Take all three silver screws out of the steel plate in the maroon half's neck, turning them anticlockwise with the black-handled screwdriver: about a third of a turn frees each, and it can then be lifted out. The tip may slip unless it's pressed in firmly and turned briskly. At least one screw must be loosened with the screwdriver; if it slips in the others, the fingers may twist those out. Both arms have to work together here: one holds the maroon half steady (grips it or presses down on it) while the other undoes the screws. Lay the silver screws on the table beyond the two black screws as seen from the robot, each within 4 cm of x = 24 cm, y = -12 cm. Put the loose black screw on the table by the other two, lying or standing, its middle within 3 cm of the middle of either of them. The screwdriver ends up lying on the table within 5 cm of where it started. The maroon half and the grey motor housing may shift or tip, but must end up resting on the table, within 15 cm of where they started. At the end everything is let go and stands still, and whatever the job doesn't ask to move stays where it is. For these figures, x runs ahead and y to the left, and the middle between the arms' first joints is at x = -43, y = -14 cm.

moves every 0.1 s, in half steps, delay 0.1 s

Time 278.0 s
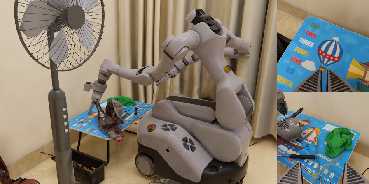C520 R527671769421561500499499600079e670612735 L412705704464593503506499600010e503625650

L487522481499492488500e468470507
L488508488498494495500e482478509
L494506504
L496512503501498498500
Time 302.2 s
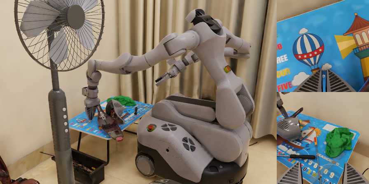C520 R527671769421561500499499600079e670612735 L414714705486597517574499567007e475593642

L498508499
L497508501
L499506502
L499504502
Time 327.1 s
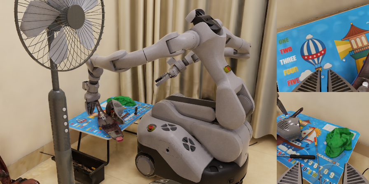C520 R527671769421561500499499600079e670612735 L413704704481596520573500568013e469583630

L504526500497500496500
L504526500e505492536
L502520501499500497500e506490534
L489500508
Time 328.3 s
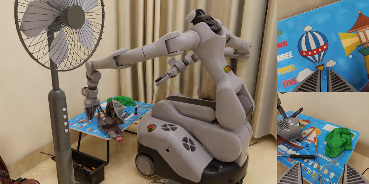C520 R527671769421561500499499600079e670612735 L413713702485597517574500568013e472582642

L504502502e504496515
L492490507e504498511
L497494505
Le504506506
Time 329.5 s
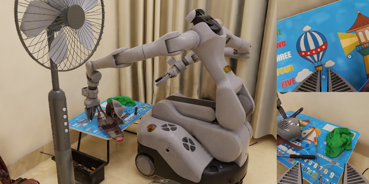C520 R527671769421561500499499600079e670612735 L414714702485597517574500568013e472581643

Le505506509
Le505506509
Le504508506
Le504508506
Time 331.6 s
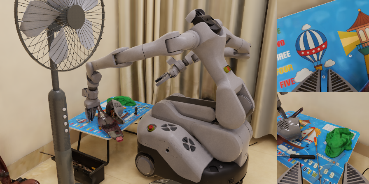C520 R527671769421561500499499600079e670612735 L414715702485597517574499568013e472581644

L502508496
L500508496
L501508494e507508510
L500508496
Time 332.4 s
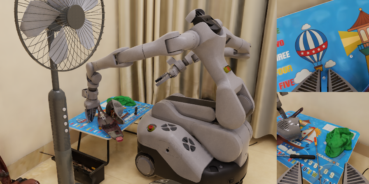C520 R527671769421561500499499600079e670612735 L414716702485597517574500568013e473581646

hold
hold
hold
hold
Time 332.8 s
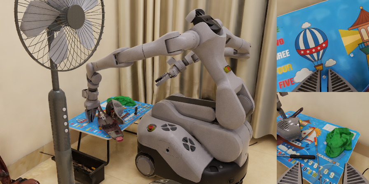C520 R527671769421561500499499600079e670612735 L414717702485597517574500568013e473581646

Le505500513
Le505500513
L499500502498502499493
L500502500498500499493
L505504498e499506497
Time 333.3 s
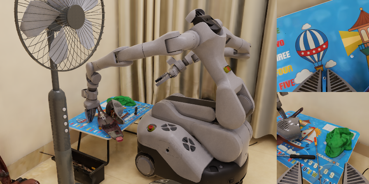C520 R527671769421561500499499600079e670612735 L414716702485597517574500567005e474581648

L502502496500500500505e497506492
L502508490498500499505
L498502495498500499505
L498502495498500499505
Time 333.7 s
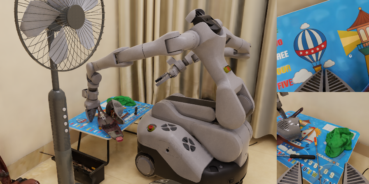C520 R527671769421561500499499600079e670612735 L414717703485597517574499568001e473581647

L500502496498500499505e500502500
L500502496500500500505e499502497
L508508493499500497505
L500500500500500500505
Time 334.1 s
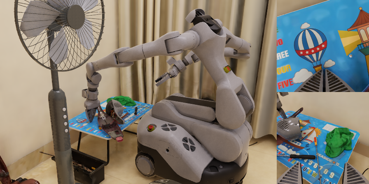C520 R527671769421561500499499600079e670612735 L414716703486598517573499568001e474581648

L500500500500500500505
L500500500500500500505
L500500500500500500505
hold
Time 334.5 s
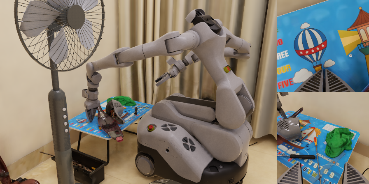C520 R527671769421561500499499600079e670612735 L414716703486598517574499568001e473582647

hold
hold
hold
hold
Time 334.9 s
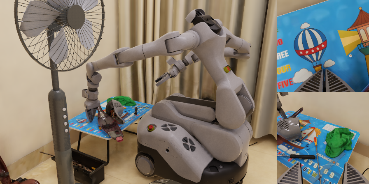C520 R527671769421561500499499600079e670612735 L414716703486598517573499568002e473582647

hold
L498496499
L498494499
L498492499500500500510
L496490498500500500510
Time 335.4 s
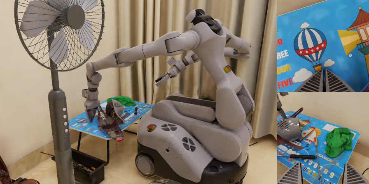C520 R527671769421561500499499600079e670612735 L415716702486598517574499568005e473581647

L494492499500500500507
L494494499
L494496499
L496496498
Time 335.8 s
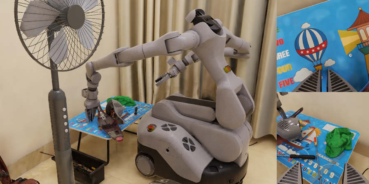C520 R527671769421561500499499600079e670612735 L414716702486598517574499568011e473581647

L496496500
L496496500
L496496500
hold
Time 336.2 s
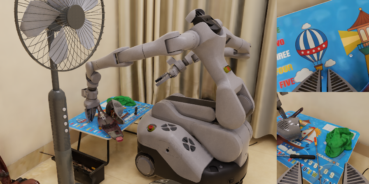C520 R527671769421561500499499600079e670612735 L414715702486598517574499568011e473581647

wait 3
L499502497
L496502494
L496502494
L497502496
L498504499
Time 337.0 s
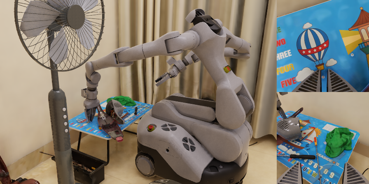C520 R527671769421561500499499600079e670612735 L414715701486598516574499568011e473581647

L498504499
L498504499
L499504502
L499504502
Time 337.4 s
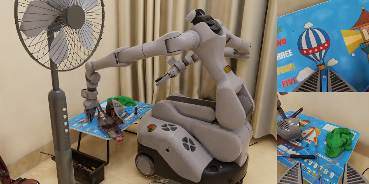C520 R527671769421561500499499600079e670612735 L413716701486598516574499568011e473581647

L501504503
L499504502
L500504500
hold
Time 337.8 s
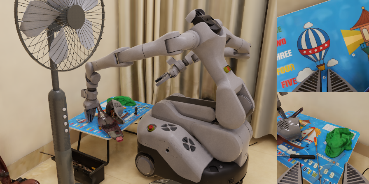C520 R527671769421561500499499600079e670612735 L413716701486598517574499568011e474581648

hold
hold
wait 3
L500502500
hold
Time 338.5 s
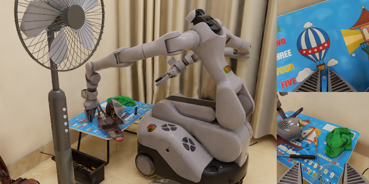C520 R527671769421561500499499600079e670612735 L413717701486598516574499568011e474581648

hold
hold
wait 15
L501502503500500500494
L501502503500500500494
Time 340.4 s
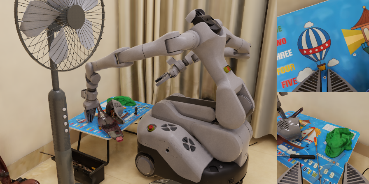C520 R527671769421561500499499600080e670612735 L413717701486598516573499568007e474582648

hold
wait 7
L499500497500500500496
hold
hold
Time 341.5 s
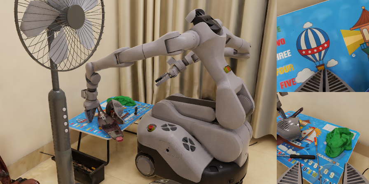C520 R527671769421561500499499600080e670612735 L413717702486598517574499568001e474582648

L500500500500500500508
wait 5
L500498500
hold
L500496500
L500494500
L500494500
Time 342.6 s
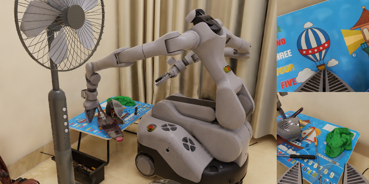C520 R527671769421561500499499600080e670612735 L413717701486598516574499568001e474582648

L501496503
L500496504
L502496505
L502496505
L502496505
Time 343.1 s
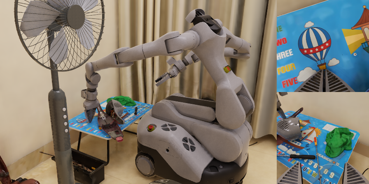C520 R527671769421561500499499600080e670612735 L413716701486598516574499568001e473581647

hold
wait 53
L499486502503498504500
L499474502505498504500
L497462496506498507500
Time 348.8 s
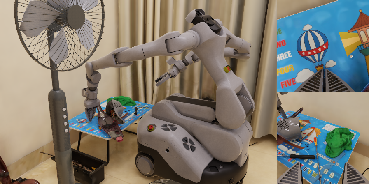C520 R527671769421561500499499600080e670612735 L414713702484597518573499568001e471580641

L496452498507498508500
L501446507509496509500
L501446512508496511500
L507446528510496511500
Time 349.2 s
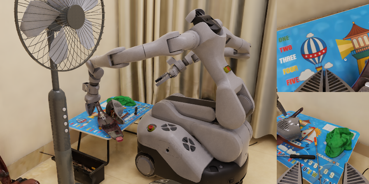C520 R527671769421561500499499600080e670612735 L414702705478595523572500570001e468577627

L511446538510496511500
L515446549511494510500
L517446554513494510500e503516475
L521454559512496512500e503522484
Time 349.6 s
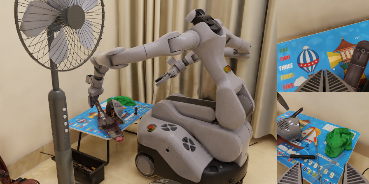C520 R527671769421561500499499600080e670612735 L415689715469590530569500572001e467577621

L534472555509496509500
L535480563507496508500
L533482571509496509500
L530492554506498505500
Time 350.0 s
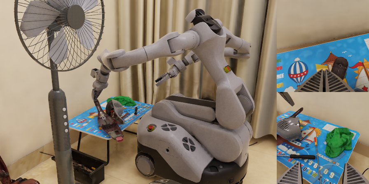C520 R527671769421561500499499600080e670612735 L420684724463587533567501574001e468580620

L530496554505496503500
L532496564506496505500
L531500556505498504500
L532506555504498502500
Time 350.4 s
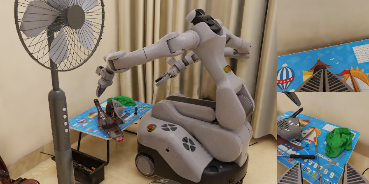C520 R527671769421561500499499600080e670612735 L426683736459584536565500576001e469583627

L533510562
L531510552502498501500e509498551
L531514552
L527508561
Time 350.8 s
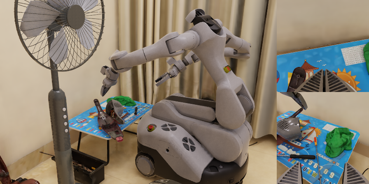C520 R527671769421561500499499600080e670612735 L431685746458583536564499577000e471585637

L527510555
L530516554498502499500
L532520559e530494573
L529516551
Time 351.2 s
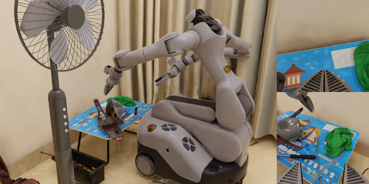C520 R527671769421561500499499600080e670612735 L436687755458584535564500577000e474585646

L523518546499500497500
L521534541
L520556529497500496500
L511566514495502496500
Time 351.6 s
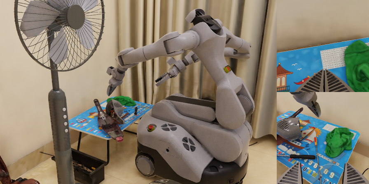C520 R527671769421561500499499600080e670612735 L440693764459585535564499577000e480585657

L505570503
L505562498496500498500
L505546498
L503538499498500499500
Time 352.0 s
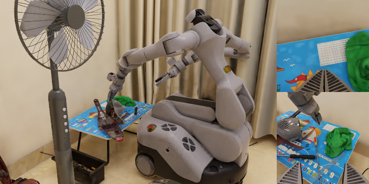C520 R527671769421561500499499600080e670612735 L441704764461586533564499577000e486588664

L501534498
L502532496
L503522499
L503518499498500499500
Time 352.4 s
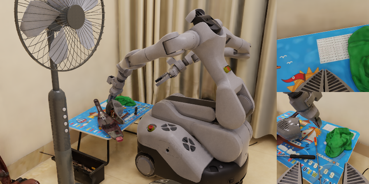C520 R527671769421561500499499600080e670612735 L441710764462587532564500577000e489589667

L503518499
L503518499
L504516497
L504512497
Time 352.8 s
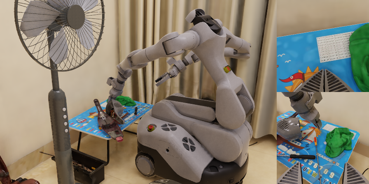C520 R527671769421561500499499600080e670612735 L441712764462587532563499577000e492590670

L503512499
L501514498
L503514499
L501510498
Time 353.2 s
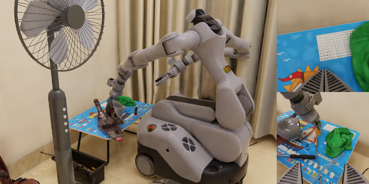C520 R527671769421561500499499600080e670612735 L441714764462587532563500577000e493590671

L503506499
L501504498
L498504499
L496502498
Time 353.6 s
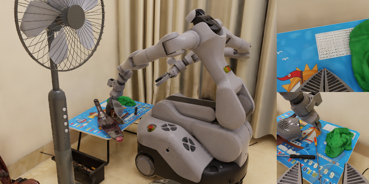C520 R527671769421561500499499600080e670612735 L441715764462587532564499577000e494591671

hold
hold
L497502496
hold
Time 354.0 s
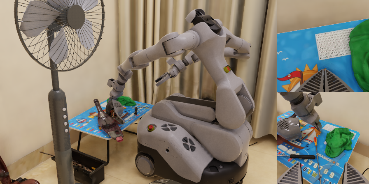C520 R527671769421561500499499600080e670612735 L441715764462587532564500577000e494591671

hold
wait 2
L492492494500502500514
L482484487500504500512
L464482472499506497507
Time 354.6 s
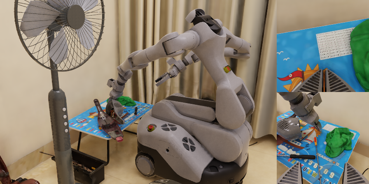C520 R527671769421561500499499600080e670612735 L440714762462587532565500576011e491590669

L459484465497508496500
L466488473499506497500
L475494477498506499500
L480498477498506499500
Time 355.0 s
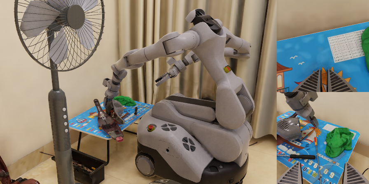C520 R527671769421561500499499600080e670612735 L434713757465588533568500573011e486588664

L481498480498506499500
L483498483
L488498488501504498500
L493500492
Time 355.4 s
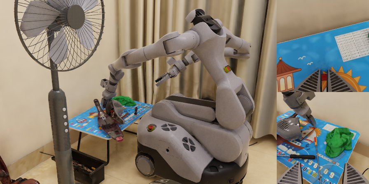C520 R527671769421561500499499600080e670612735 L431713754467588533570500571011e484587662

L493500490
L495502491
L493502490498502499500
L495502491
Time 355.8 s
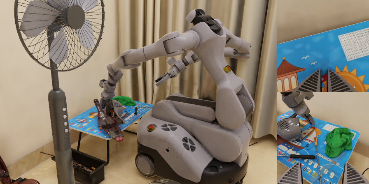C520 R527671769421561500499499600080e670612735 L429713752467588534571499570011e483587661

L496500494
hold
hold
hold
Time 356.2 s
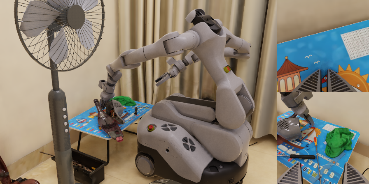C520 R527671769421561500499499600080e670612735 L429714751468589533571500570011e483587661

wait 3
L502502501
L502504501
L502506501
L502510501
L502510501
L502508501
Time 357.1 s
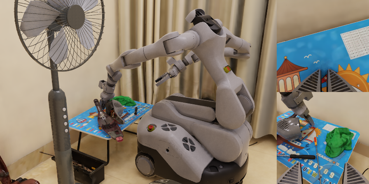C520 R527671769421561500499499600080e670612735 L429714751468589533572500570011e483587661

L501506503
L501504503
L503504504
L502504501
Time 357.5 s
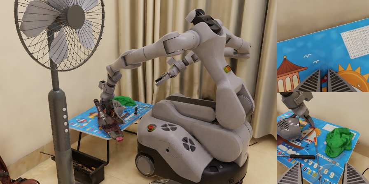C520 R527671769421561500499499600080e670612735 L429715751468589533572500570011e484588662

hold
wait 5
L500502500
L499502502
hold
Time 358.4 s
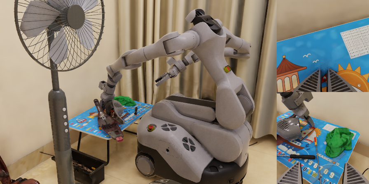C520 R527671769421561500499499600080e670612735 L429716751468589533571500570011e484588662

hold
hold
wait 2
L500502500
hold
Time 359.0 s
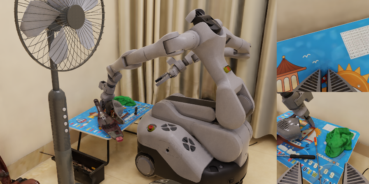C520 R527671769421561500499499600080e670612735 L429716751468589533571500570011e484588663

hold
hold
hold
hold
L501502498
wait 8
L501502498500500500495
L501502498500500500495
hold
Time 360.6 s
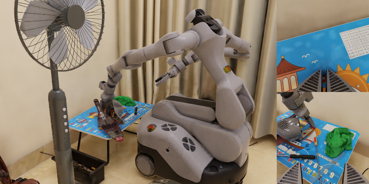C520 R527671769421561500499499600080e670612735 L429716751468588534572499570005e485588663

hold
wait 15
L499500497
L499498497
L500498500
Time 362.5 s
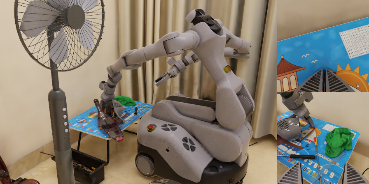C520 R527671769421561500499499600080e670612735 L429716751468588534572500570002e484588662

L505498504
L510498507
L516496512
L522496519
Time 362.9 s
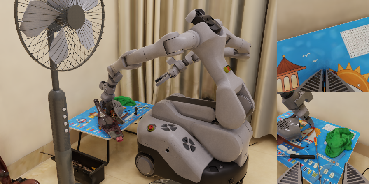C520 R527671769421561500499499600080e670612735 L429716751467589533571501570002e484588662

L523498522
L520498518
L520496518
L520496518
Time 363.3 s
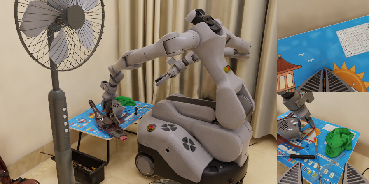C520 R527671769421561500499499600080e670612735 L432716753467589532571501570002e485589663

L515498516
L515498516
L514498513
L516498514
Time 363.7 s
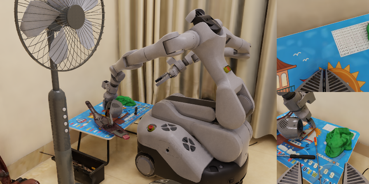C520 R527671769421561500499499600080e670612735 L433716754467589533571501570002e486589664

L516498514
L512498512
L509496509
L507496508
